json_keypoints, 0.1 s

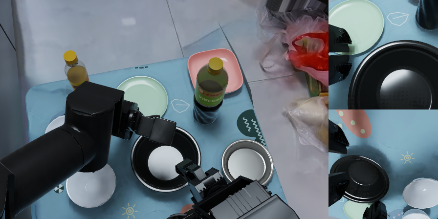R 366 -59 95, 44 16 -88, 83 29 47, 34. L 560 34 19, 29 -16 -94, -81 48 -33, 5. Camera 167 39 921, 41 -9 -91, -22 -97 0
{"right": {"points": [313.0, -78.8, 200.4, 343.2, -67.1, 81.7, 388.5, -51.3, 107.3]}, "left": {"points": [525.0, 53.3, 132.7, 549.5, 39.9, 15.3, 569.8, 28.1, 23.5]}}

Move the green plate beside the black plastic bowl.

{"right": {"points": [313.2, -78.7, 200.5, 343.1, -67.3, 81.7, 388.8, -51.3, 107.3]}, "left": {"points": [524.8, 53.4, 132.6, 551.4, 38.7, 16.1, 567.6, 29.2, 22.7]}}
